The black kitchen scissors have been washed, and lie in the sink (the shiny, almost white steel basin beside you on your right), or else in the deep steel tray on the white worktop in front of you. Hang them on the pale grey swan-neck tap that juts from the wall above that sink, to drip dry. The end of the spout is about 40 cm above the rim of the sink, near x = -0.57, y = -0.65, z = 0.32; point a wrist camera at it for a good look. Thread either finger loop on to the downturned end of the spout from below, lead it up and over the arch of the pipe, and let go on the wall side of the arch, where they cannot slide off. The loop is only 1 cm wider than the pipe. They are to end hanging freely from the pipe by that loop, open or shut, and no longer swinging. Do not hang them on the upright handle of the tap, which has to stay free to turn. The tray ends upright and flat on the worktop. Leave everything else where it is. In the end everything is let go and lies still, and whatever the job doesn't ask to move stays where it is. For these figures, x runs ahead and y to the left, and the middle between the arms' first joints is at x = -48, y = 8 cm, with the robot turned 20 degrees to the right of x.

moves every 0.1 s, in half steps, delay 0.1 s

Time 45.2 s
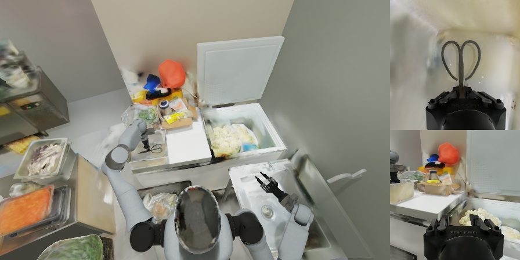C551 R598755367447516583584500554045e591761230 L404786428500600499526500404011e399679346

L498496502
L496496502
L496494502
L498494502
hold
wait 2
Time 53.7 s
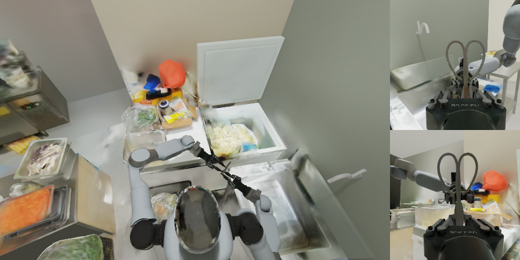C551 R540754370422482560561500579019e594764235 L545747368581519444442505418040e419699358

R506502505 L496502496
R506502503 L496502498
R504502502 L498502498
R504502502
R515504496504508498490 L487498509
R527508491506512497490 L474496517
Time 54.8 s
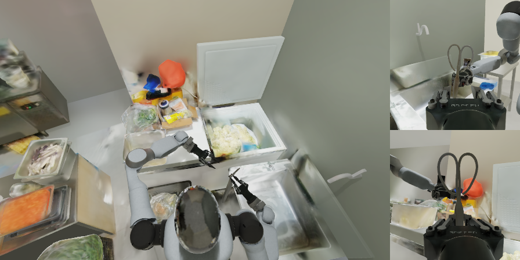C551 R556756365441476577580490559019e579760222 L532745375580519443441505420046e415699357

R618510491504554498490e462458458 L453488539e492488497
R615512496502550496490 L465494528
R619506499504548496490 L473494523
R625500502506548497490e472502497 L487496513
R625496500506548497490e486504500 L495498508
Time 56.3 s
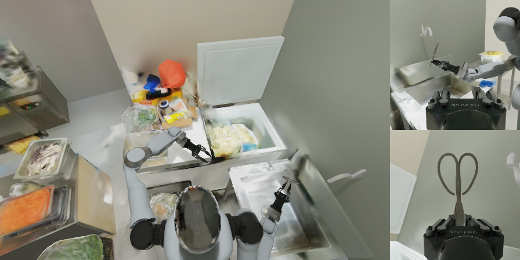C551 R650754353555456571574486435019e557769227 L522742383580519444442505419046e414697356

R604496451516550500490e505546565
R600496451516550500490e517542566
R585496459514544502490
R577496462514540502490
R564496465510534501490e531522546
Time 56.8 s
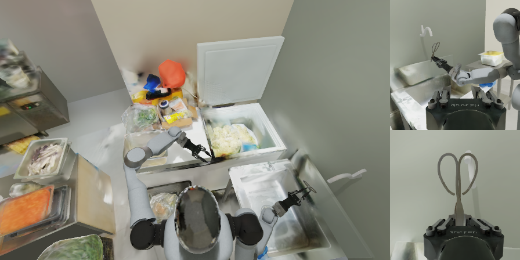C551 R677753339579448532536498407019e558781245 L522742383580519444442505419046e414697356

R554498470508528503490e546508525
R534496486504518500490
R525498493504514502490
R515498496502508502490e528498501
R504496498e528492487
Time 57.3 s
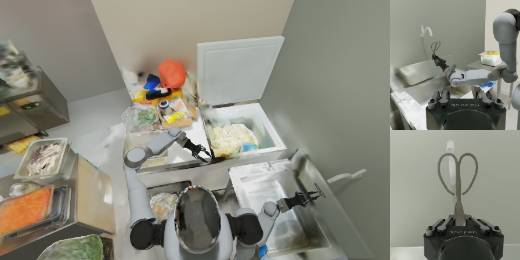C551 R686753333585449515519504402019e563784252 L522742383580519444442505419046e414696356

R497500506
hold
hold
hold
R506486503500500496490
R510474503503502492490
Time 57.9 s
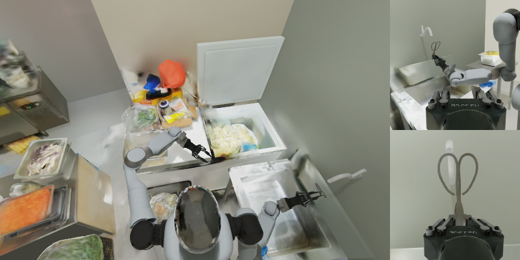C551 R686752334585449515519503402019e567783251 L522742383580519444442505419046e414696356

R516458502505504490490e553490498
R520452502507504489490e564486499
R515450510505502487490
R513458505505504489490
R512462503505502494490e534492504
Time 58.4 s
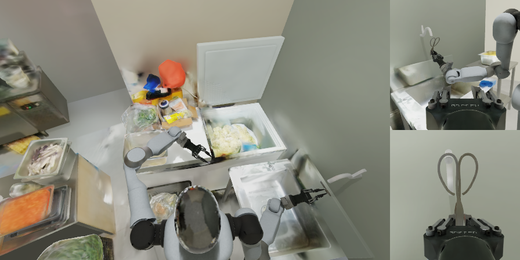C551 R690742334580441510517506402019e576782252 L522742383580519444442505419046e414696356

R510462499e535486492
R506462505
R504462504
R506460503
R506460501
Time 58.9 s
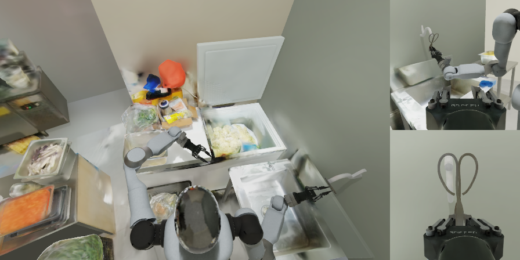C551 R693734335579440509516507402019e582780252 L522742383580519444442505419046e414696356

R504460500e523488492
R504460500e523488492
R500466502499500510490
R498470500496500520490
R490470499497498524490
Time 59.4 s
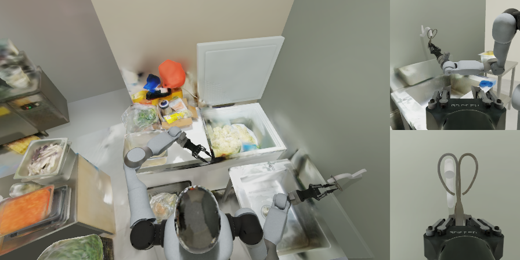C551 R695727335583445509515507401019e586778250 L522742383580519444442505419046e414696356

R488478497497500526490
R488482499497500526490
R490484497497498526490e503496494
R490486497497498526490e508496499
R492486497497500526490
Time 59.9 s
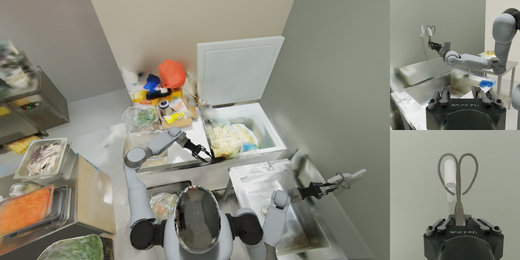C551 R694726335594469511514506401018e585778249 L522742383580519444442505419046e414696356

R494488499497500526490
R496488500497500526490
R500492502501500524490
R504494504505500525490
R511500511512500517490e529500533
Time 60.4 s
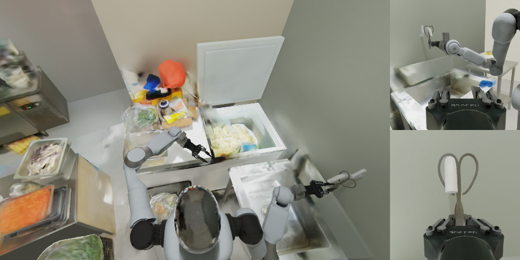C551 R694728335599495512512505401018e587779255 L522742383580519444442505419046e414696356

R514498516517500510490e530494521
R518510520515500506490
R518516522520500504490
R516520524520500504490
R516522522519500506490e506502515
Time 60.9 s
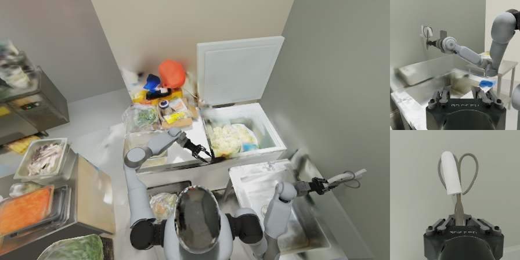C551 R697729339599501512511521403018e591780262 L522742383580519444442505419046e414696356

R516524522518500504490e505500513
R516520520514500502490
R514524518510498503490
R513520511508500503490
R509516507
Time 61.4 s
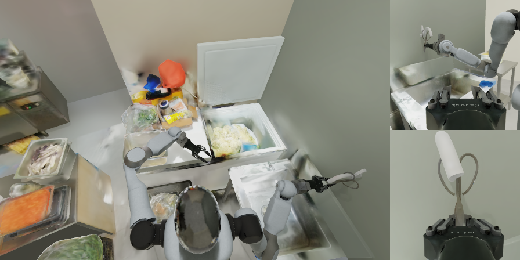C551 R701734344599502512511534406018e591781266 L522742383580519444442505419046e414696356

R507512507
R504506504
hold
hold
hold
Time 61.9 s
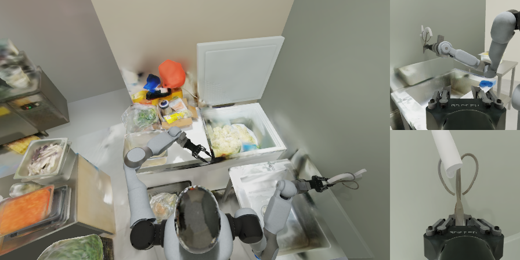C551 R702736345599502512510535407018e590781267 L522742383580519444442505419046e414696356

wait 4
R500500500500500500540
R500500500500500500540
R500500498500500500538
R500502498500500500519
R500502498500500500507
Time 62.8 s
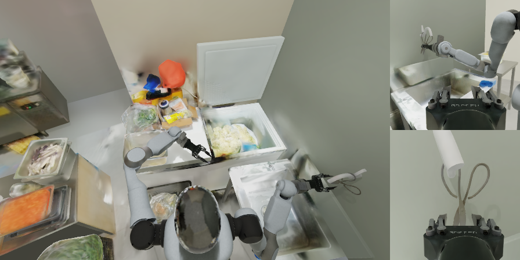C551 R702736345599502512511535407060e590781267 L522742383580519444442505419046e414696356

hold
hold
hold
hold
R484498496
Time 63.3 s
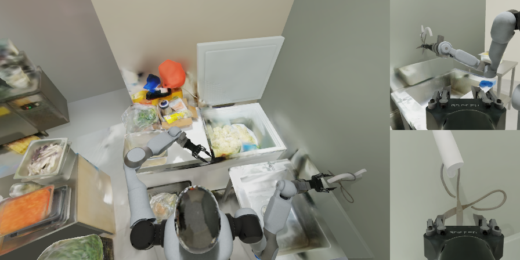C551 R702736345599502512511535407062e589782266 L522742383580519444442505419046e414696356

R466498494
R440498495
R420498495
R412498494
R412496494
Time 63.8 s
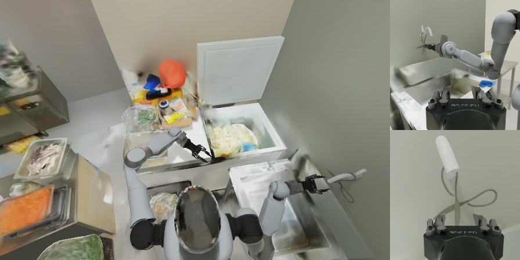C551 R690736343599502511510535407062e584783263 L522742383580519444442505419046e414696356

R424498496
R434498499
R452498499
R464498500
R482498500
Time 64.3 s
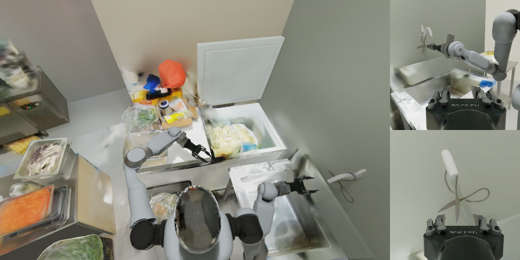C551 R674736341599502512510535407062e577784260 L522742383580519444442505419046e414696356

R492500501
hold
hold
hold
hold
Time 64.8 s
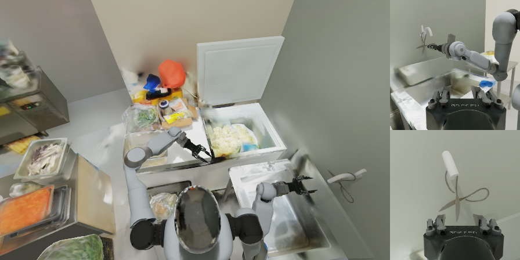C551 R673736341599502512510535407062e576784259 L522742383580519444442505419046e414696356

hold
hold
hold
hold
hold
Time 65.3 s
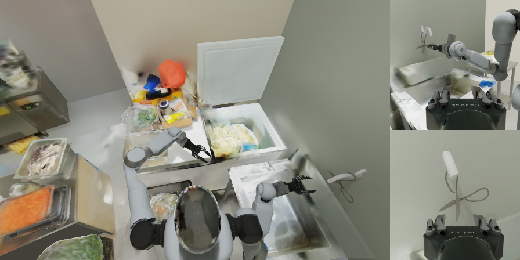C551 R673736341599502512510535407062e576784259 L522742383580519444442505419046e414696356

hold
hold
hold
hold
hold
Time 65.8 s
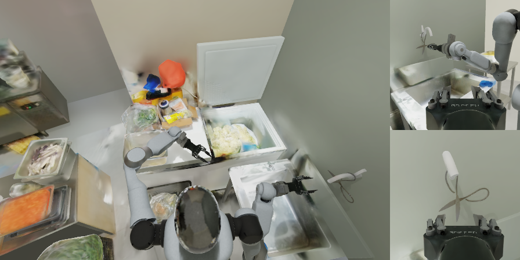C551 R673736341599502512510535407062e576784259 L522742383580519444442505419046e414696356

done
